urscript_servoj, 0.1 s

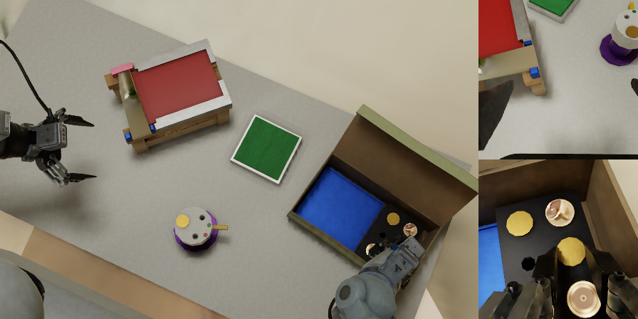R joints -50 29 -35 88 93 6 37, 404 -435 74, 54 -22 -81, -38 -92 0, 27. L joints -40 -15 136 -114 -52 -13 1, 300 199 235, 36 -61 -70, -87 -50 0, 101. Camera 140 -180 1380, 22 10 -97, 41 -91 0
servoj([-0.8647, 0.5007, -0.6076, 1.5443, 1.6264, 0.1023, 0.6446]) # right
rq_move(187) # right
servoj([-0.6936, -0.2644, 2.3733, -1.9872, -0.9018, -0.2260, 0.0131]) # left
rq_move(2) # left

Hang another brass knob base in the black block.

servoj([-0.8697, 0.5002, -0.6091, 1.5429, 1.6236, 0.1112, 0.6406]) # right
rq_move(149) # right
rq_move(0) # left
